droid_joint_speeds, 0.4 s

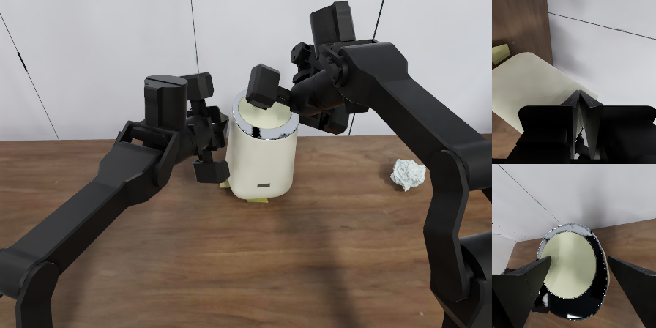R joints 4 109 107 -43 -16 23, 513 -166 213, 65 32 -68, -3 -89 -45, 86. L joints -29 116 105 -8 8 -107, 527 -66 196, 76 -57 -32, 44 9 89, 0. Camera -14 -19 599, 71 -12 -69, -16 -99 0

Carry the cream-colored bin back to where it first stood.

[-0.02, 0.05, 0.04, 0.01, -0.02, 0.00, 0.00, 0.00, 0.05, 0.06, -0.01, -0.02, -0.01, 1.00]
